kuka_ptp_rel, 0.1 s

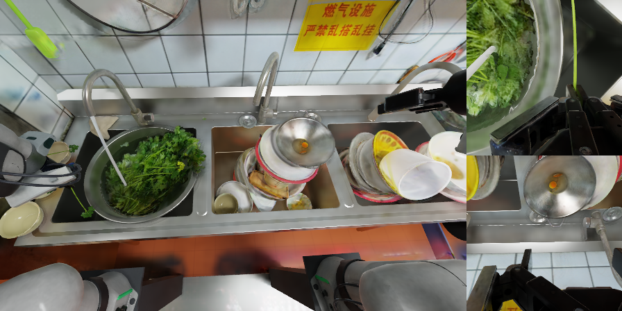R joints -1 -64 -8 -159 -4 127 -5, 353 -404 634, 51 2 -86, -1 100 1, 88. L joints 26 -11 -1 -164 9 156 -18, 332 524 320, 2 8 -100, -59 81 5, 5. Camera 74 -3 937, 50 -6 -87, -6 -100 3

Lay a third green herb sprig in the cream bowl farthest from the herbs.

L: PTP_REL {A1 0.36, A2 -0.04, A3 0.12, A4 0.01, A5 -0.03, A6 -0.02, A7 0.47}
L: GRIP(4.9)
